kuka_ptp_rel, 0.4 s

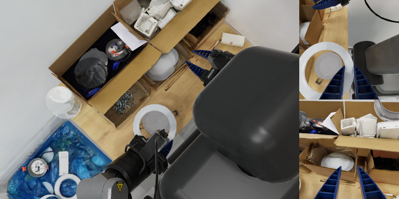R joints 50 -17 21 -125 47 4 -43, 236 -187 120, 88 12 -46, 13 -99 0, 34. L joints 7 54 -32 -131 -106 -57 -35, 126 52 133, -11 -74 -66, -99 1 15, 18. Camera 131 118 1226, 10 -11 -99, -73 -68 0

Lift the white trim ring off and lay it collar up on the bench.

R: PTP_REL {A1 -13.08, A2 0.73, A3 3.80, A4 6.81, A5 -0.67, A6 4.81, A7 -0.85}
R: GRIP(35.9)
L: PTP_REL {A1 1.51, A2 0.32, A3 1.16, A4 -0.11, A5 2.16, A6 1.05, A7 0.40}
L: GRIP(0.0)
